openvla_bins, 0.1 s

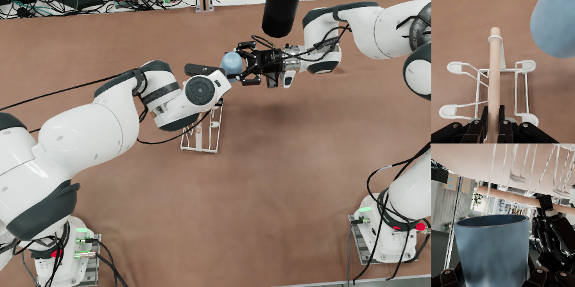R 38 -251 1066, -100 10 0, 10 98 -18, 72. L -45 -142 1122, -2 -6 100, 99 13 3, 16. Camera 1153, -1 -39 -92

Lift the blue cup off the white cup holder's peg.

125 129 127 143 125 129 93 118 125 127 128 128 129 0
